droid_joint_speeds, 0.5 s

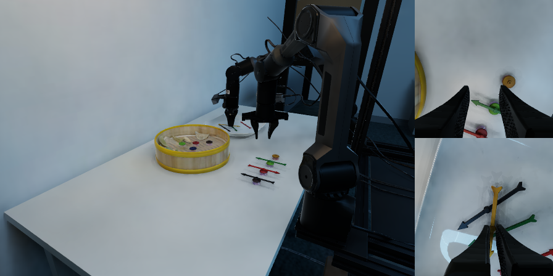R joints 15 128 -98 -1 64 -5, 429 -183 31, 1 0 -100, 35 -94 1, 8. L joints -47 98 -63 -11 46 25, 221 13 87, 7 -23 -97, -91 -41 3, 34. Camera -8 784 399, 46 -80 -38, -87 -50 0

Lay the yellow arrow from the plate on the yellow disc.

[0.42, -0.43, 0.61, 0.00, -0.14, 0.71, 0.96, 0.63, 0.61, -0.97, 0.09, 0.44, -0.22, 0.66]
